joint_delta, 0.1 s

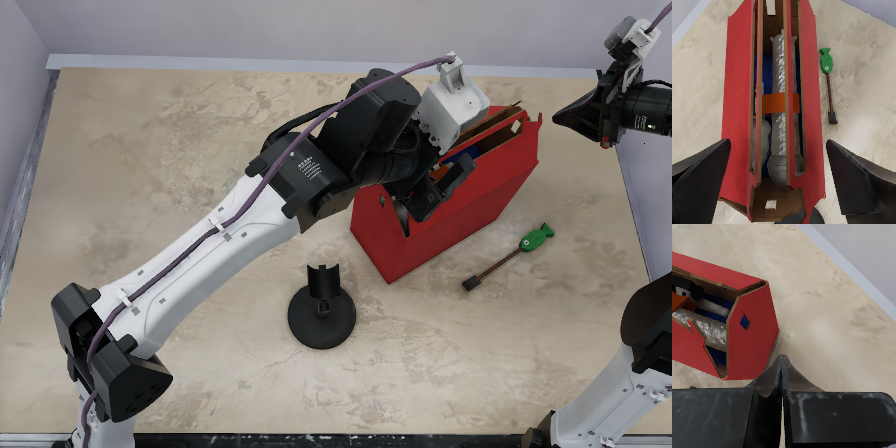R joints -22 115 116 -63 -61 -56, 473 -340 247, 53 73 -44, 80 -60 -2, 0. L joints -48 117 122 -37 9 5, 364 -128 274, 45 -73 -52, -85 -52 0, 85. Camera 13 10 862, 41 -3 -91, 0 -100 3

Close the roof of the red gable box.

L495518519528490488496
